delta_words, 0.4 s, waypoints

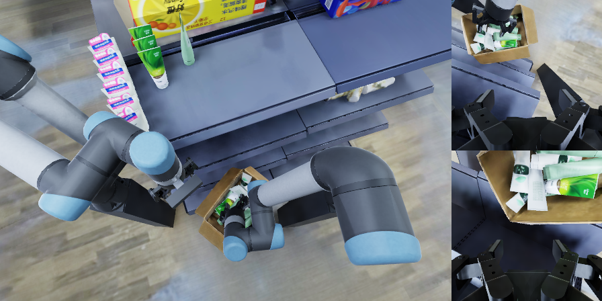R 36 1053 169, 3 76 65, -80 41 -44, 66. L -143 726 165, -1 100 1, -74 0 -67, 85. Camera 1021, 0 94 35, 100 0 0

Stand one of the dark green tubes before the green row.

R left 2 down 108 near 3 tipaway 1 cw 9 tipright 6 open 1
